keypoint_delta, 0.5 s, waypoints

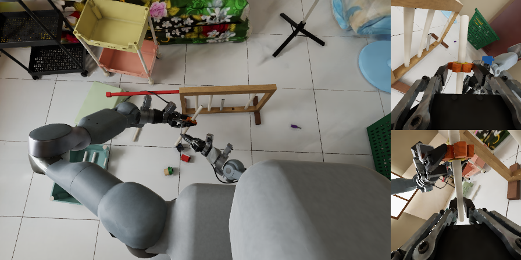R -59 1000 262, -81 6 58, 37 82 44, 15. L -13 948 314, 92 39 0, 26 -61 -75, 54. Camera 1201, 0 96 28, 100 0 0

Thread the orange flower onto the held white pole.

R500500501505512503494487491 L490511490489527531511477469
